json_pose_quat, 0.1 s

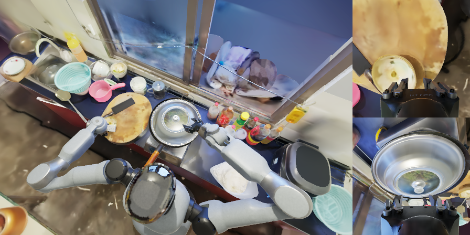R 417 59 373, 31 62 -72, -90 43 -1, 61. L 193 578 129, 16 27 -95, -89 -37 -26, 34. Camera 4 -78 1365, 37 19 -91, 46 -89 0
{"right": {"position": [0.417, 0.059, 0.373], "rotation": [0.320, -0.496, 0.783, 0.194], "gripper": 0.061}, "left": {"position": [0.193, 0.578, 0.129], "rotation": [0.161, -0.827, 0.539, 0.008], "gripper": 0.034}}

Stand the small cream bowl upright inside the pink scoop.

{"right": {"position": [0.410, 0.000, 0.386], "rotation": [0.354, -0.483, 0.772, 0.215]}, "left": {"position": [0.193, 0.579, 0.129], "rotation": [0.162, -0.827, 0.539, 0.007]}}
